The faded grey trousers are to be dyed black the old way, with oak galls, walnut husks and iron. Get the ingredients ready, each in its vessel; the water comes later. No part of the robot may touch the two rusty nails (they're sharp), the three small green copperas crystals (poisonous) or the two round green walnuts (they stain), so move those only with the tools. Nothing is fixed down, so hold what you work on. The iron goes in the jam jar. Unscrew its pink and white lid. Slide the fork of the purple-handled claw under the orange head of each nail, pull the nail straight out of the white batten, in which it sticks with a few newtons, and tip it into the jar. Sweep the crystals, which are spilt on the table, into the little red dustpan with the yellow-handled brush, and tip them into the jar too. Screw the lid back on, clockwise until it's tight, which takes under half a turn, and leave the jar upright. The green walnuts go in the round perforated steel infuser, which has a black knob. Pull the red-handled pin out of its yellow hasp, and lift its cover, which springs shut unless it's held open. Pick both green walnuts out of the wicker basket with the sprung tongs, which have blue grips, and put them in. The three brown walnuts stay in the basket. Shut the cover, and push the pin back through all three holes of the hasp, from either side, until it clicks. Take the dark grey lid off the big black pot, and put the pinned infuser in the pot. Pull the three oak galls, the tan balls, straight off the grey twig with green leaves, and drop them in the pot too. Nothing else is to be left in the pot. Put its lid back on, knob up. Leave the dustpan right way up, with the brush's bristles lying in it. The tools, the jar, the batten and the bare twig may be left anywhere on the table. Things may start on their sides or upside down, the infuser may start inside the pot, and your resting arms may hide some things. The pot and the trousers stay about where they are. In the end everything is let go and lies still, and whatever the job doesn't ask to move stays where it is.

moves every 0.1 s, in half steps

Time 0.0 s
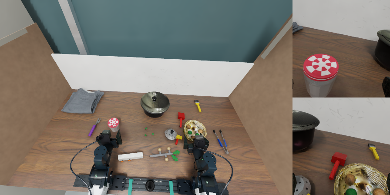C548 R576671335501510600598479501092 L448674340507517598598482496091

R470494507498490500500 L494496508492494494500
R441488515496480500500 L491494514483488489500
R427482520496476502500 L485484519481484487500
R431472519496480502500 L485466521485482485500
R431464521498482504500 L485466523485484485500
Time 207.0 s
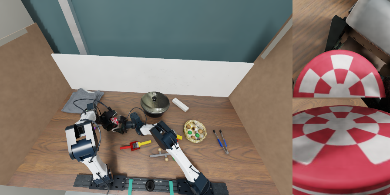C548 R440708368402521504504498600075 L443697369551580531558493419091

L498494492500496506500
L498494494
L500498494
hold
hold
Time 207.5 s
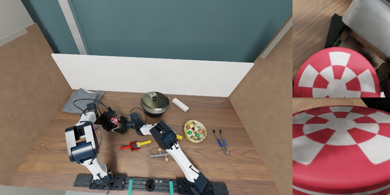C548 R440708368402521504504498600075 L443696368549581531560495420091

hold
hold
hold
L500500502500502500475
L500500502500502500475
L502498502500502500487
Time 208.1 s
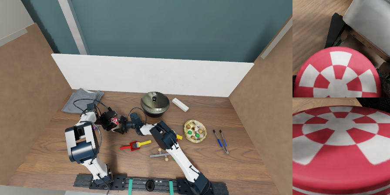C548 R440708368402521504504498600075 L443696369549581531560495420080

L502498500500500498487
L502498502500500498487
L498500506502518496490
L497500512504534494490
L495500516508540496490
L499502514510538496490
L499504514510532496490
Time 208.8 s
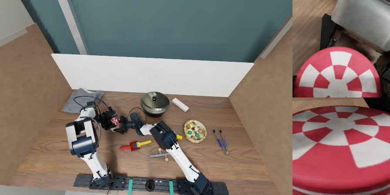C548 R440708368402520504504501600075 L443696369553582521545493411080

L499504514510530496490
L498502508508526498490
L498500504506522498490
L498500504506522498490
L500500506506524498490
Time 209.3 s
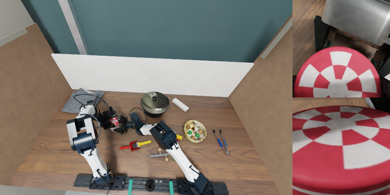C548 R440708369402521505506500600075 L443696369556582514534493406080

L500500504506528498490
R502500496 L500500502508532498490
R502500494504494502490 L500500500500500500490
R504502492504492502490 L500500500500500500490
R503502490504490502490
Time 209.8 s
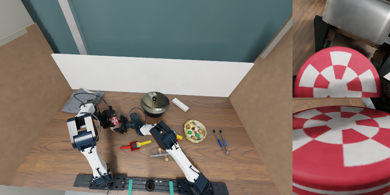C548 R440708370403521508508500600075 L443696370557582511531492405080

R501502490504492502490
R501502490504492502490
R501502490504492502490
R499502490504494500490
R499502490504494500490
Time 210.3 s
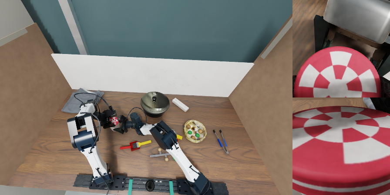C548 R441708369402521507507500600075 L443696370557581511532491406080

R500502492502494500490
R498502492
R498502492
R498502494
R498502496
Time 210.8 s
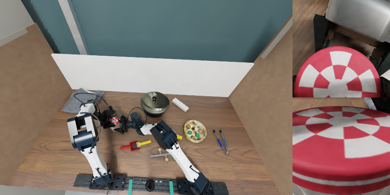C548 R441708369402521505505498600075 L443696369557581511532490406080

hold
hold
L498502502502502502514
L498500502502502502512
L498500504502500502508
